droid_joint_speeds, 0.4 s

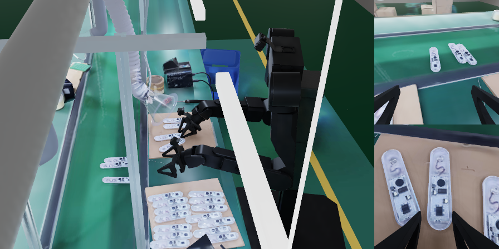R joints -1 2 13 -98 -4 9 54, 418 -92 16, 65 27 -71, 38 -93 0, 43. L joints -4 -5 1 104 6 1 -31, 448 227 93, 94 -1 -35, 0 -100 1, 99. Camera 163 1561 1213, 11 -82 -56, -99 -14 0

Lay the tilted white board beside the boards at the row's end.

[-0.13, -0.04, 0.01, 0.15, 0.02, -0.01, -0.01, 0.58, 0.00, 0.00, 0.00, 0.00, 0.00, 0.00, 0.00, 0.01]
